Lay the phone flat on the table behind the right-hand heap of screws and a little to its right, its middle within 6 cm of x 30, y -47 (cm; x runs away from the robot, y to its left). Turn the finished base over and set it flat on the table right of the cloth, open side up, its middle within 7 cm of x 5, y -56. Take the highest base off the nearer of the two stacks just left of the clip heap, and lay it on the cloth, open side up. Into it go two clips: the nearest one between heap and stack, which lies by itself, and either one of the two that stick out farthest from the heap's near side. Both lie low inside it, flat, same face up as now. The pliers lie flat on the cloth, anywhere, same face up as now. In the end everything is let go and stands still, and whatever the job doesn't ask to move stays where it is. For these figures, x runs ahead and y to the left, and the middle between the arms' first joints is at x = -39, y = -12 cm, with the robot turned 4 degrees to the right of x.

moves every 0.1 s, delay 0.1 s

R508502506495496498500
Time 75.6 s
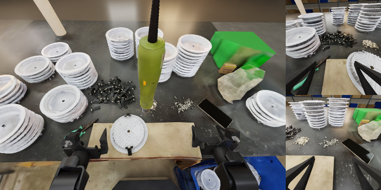C557 R569609287498537593600499503099e584633178 L454611284498539592600501501099e445633173

R516504511491493497500
R530502519489492494500
R533506521487491495500
R533508522486490494500
R534509521485491494500
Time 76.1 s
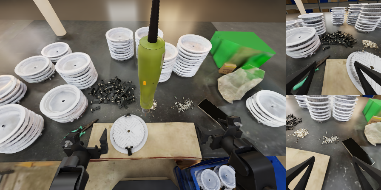C557 R575611293485554583597495522099e599627188 L454611284498539592600501501100e445633173

R535509522485491495500
R533509522485490495500
R534511521485491494500
R531511521485491495500e538458529
R530512520484490496500e536454530
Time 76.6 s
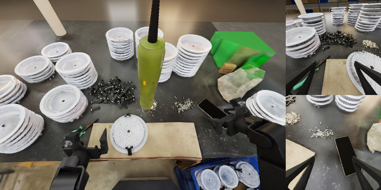C557 R588614302476574563590493543099e617612202 L454611284498539592600501501100e445633173

R534512518484491493500
R524509514489497497500
R515511511491497499500e513473517
R512513507491494498500e514470516
R522510509491496495500
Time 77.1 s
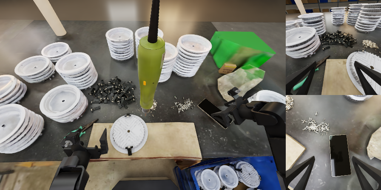C557 R597618309473586543582497557099e627596214 L454611284498539592600501501100e445633173

R519505509493498498500
R509505505495499500500
R505509502497500501500e507486504
R502510501e508486502
R508509499497500498500
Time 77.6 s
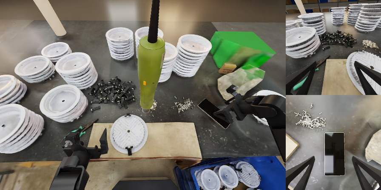C557 R601620312473589536579499562099e629588219 L454611284498539592600501501100e445633173

R507507501
R504506502
R503508502498500500500
R501506501e503492503
R501503502e503493502
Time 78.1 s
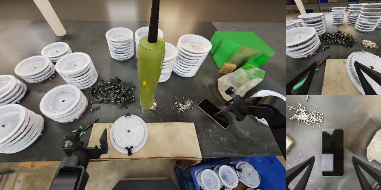C557 R603624312474591534578500562099e631585220 L454611284498539592600501501100e445633173

R502500500
R504499500
R504499500
R504499500
R503499500
hold
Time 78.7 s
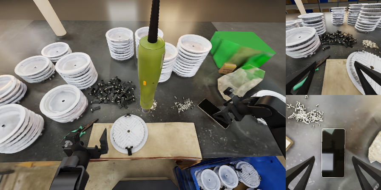C557 R603624312475591533578500563099e631583221 L454611284498539592600501501100e445633173

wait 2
R499506501
R497513502
R497513500
R494515500
R491516501
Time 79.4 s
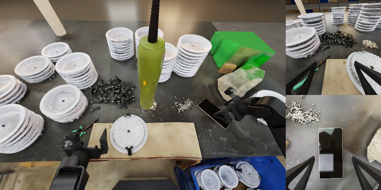C557 R605626313475590534579499561099e631583221 L454611284498539592600501501100e445633173

R489518500
R489515499
R491515498
R492516497
R492516496
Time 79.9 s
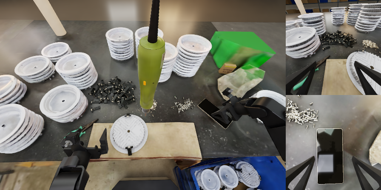C557 R604628314475590535580499560099e630584221 L454611284498539592600501501100e445633173

R491516496
R491517496
R491516496
R490515496
R491513496
